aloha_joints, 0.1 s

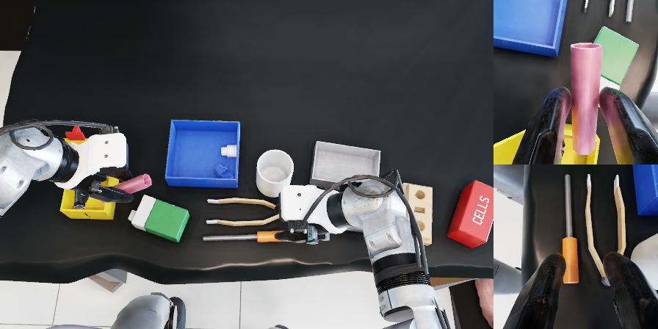R joints -45 -40 42 30 8 -6 75, 280 -71 60, -12 67 -73, 98 21 3, 27. L joints -27 63 -26 -2 -18 34 -65, 269 176 93, 15 -51 -85, -93 -36 6, 20. Camera 91 -61 740, 37 9 -92, 24 -97 0
[-0.477, 1.100, -0.446, -0.040, -0.321, 0.597, -1.127, 0.29, -0.793, -0.704, 0.730, 0.526, 0.146, -0.099, 1.316, 0.39]

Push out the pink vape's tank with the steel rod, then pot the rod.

[-0.468, 1.113, -0.445, -0.024, -0.312, 0.596, -1.119, 0.12, -0.794, -0.663, 0.736, 0.689, 0.152, -0.244, 1.367, 0.38]
